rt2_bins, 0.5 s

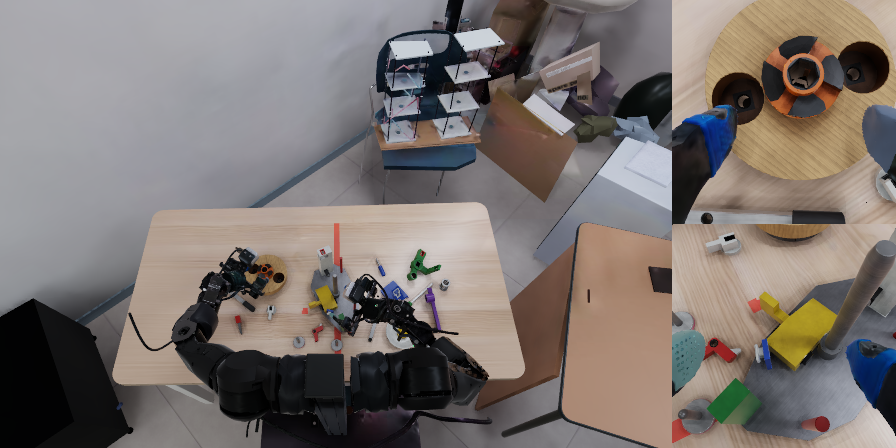R 272 -14 134, 39 75 -53, 89 -46 0, 83. L 388 239 81, 52 -38 -77, -60 -80 -1, 67. Camera -131 -18 1224, 52 1 -86, -2 -100 -2

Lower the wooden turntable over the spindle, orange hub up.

0 128 128 128 128 128 128 26 136 122 116 127 128 127 68
